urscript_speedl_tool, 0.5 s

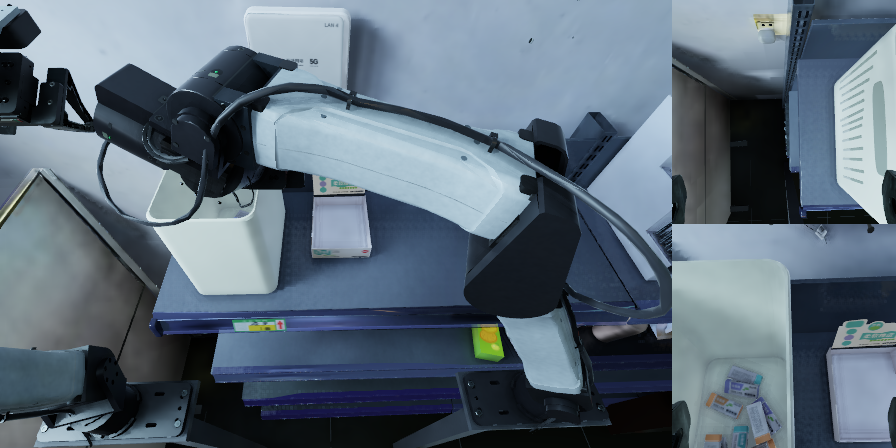R -110 317 358, -2 64 77, 100 1 2, 98. L -362 253 349, 0 88 48, 100 -2 3, 98. Camera 564, 1 79 61, 100 -1 0

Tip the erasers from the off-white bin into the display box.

speedl(in_tool([-0.042, -0.001, 0.071, 0.00, -0.15, -0.01]), a=5) # right
rq_move(127) # right
speedl(in_tool([0.000, 0.000, 0.000, 0.00, 0.00, 0.00]), a=5) # left
rq_move(0) # left
